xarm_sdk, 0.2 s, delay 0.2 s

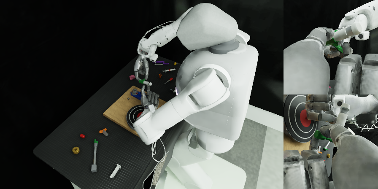R 405 -32 207, -74 51 -43, -59 -20 78, 11, tips -39 -87 192, -36 -103 191, -21 -77 97, -3 -80 91, 17 -87 79. L 367 18 216, 40 -36 84, -14 -93 -33, 29, tips -44 82 195, -42 117 195, -20 80 101, 0 82 92, 19 85 84. Camera -75 837 1086, 35 -61 -71, -86 -51 1
right.set_servo_cartesian([404.7, -32.3, 207.3, 118.6, 26.7, -110.8])
right.set_gripper_position(94)
right.move_thumb(-38.6, -87.0, 191.8)
right.move_index(-36.0, -103.0, 191.2)
right.move_middle(-21.4, -76.7, 97.0)
right.move_ring(-2.9, -80.1, 91.3)
right.move_little(17.1, -86.7, 79.3)
left.set_servo_cartesian([366.8, 18.4, 215.9, -21.3, -24.9, -178.9])
left.set_gripper_position(251)
left.move_thumb(-43.8, 81.7, 195.0)
left.move_index(-42.2, 116.8, 194.6)
left.move_middle(-20.3, 79.7, 100.5)
left.move_ring(0.0, 81.8, 91.6)
left.move_little(18.9, 85.5, 83.9)

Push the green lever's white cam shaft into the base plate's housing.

right.set_servo_cartesian([413.0, -40.5, 239.3, 118.6, 26.7, -110.8])
right.set_gripper_position(0)
left.set_servo_cartesian([367.5, 17.7, 236.4, -21.4, -24.7, -178.9])
left.set_gripper_position(275)
left.move_thumb(-43.4, 82.6, 194.6)
left.move_index(-41.9, 116.1, 194.4)
